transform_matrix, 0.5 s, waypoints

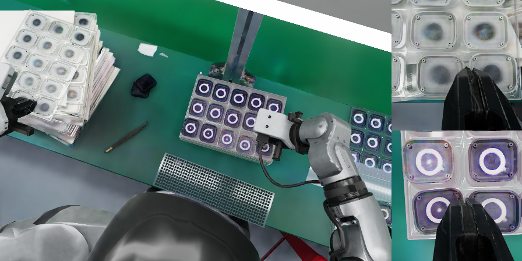R 291 -68 56, -5 42 -91, 99 14 1, 1. L 125 371 188, 54 6 -84, 11 -99 0, 1. Camera 102 20 720, 20 9 -98, 43 -90 0
right matrix: -0.128 0.990 -0.052 0.291 0.897 0.138 0.421 -0.068 0.424 0.007 -0.906 0.056; gripper: 0.001
left matrix: 0.833 0.111 0.542 0.125 0.094 -0.994 0.060 0.371 0.545 0.001 -0.838 0.188; gripper: 0.001

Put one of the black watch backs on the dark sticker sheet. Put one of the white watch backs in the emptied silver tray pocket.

right matrix: -0.127 0.990 -0.061 0.287 0.901 0.141 0.410 -0.071 0.414 -0.003 -0.910 0.076; gripper: 0.000
left matrix: 0.813 0.075 0.577 0.127 0.062 -0.997 0.042 0.368 0.578 0.002 -0.816 0.211; gripper: 0.000
